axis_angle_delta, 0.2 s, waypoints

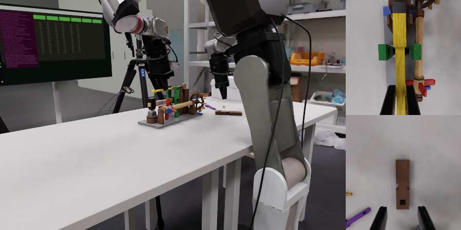R 209 -248 91, -16 -11 -98, -57 82 0, 45. L 307 55 154, 3 -26 -96, -99 -12 0, 13. Camera -592 821 316, 72 -66 -24, -68 -74 0

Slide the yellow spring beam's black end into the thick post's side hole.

right position: 0.0 0.0 0.0; gripper: 4.5
left position: 0.0 0.0 -0.3; rotation: -0.20 0.78 0.59 0.2; gripper: 0.0
